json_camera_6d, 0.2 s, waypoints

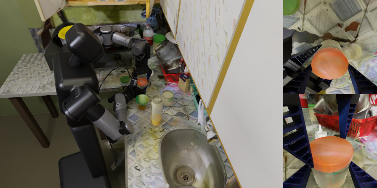R 5 -67 1434, 53 -50 69, 85 36 -39, 74. L 6 -97 1407, 2 72 70, 96 -22 19, 79. Camera 986, -1 -72 -69
{"right": {"position": [0.005, -0.067, 1.434], "rotation": [0.058, -0.788, -0.613, 0.847, 0.364, -0.387], "gripper": 0.074}, "left": {"position": [0.006, -0.097, 1.407], "rotation": [-0.288, -0.663, 0.692, 0.957, -0.215, 0.192], "gripper": 0.079}}

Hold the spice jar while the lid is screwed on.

{"right": {"position": [0.001, -0.069, 1.435], "rotation": [0.057, -0.788, -0.613, 0.851, 0.360, -0.383], "gripper": 0.071}, "left": {"position": [0.004, -0.091, 1.410], "rotation": [0.607, -0.556, 0.568, 0.794, 0.415, -0.444], "gripper": 0.039}}
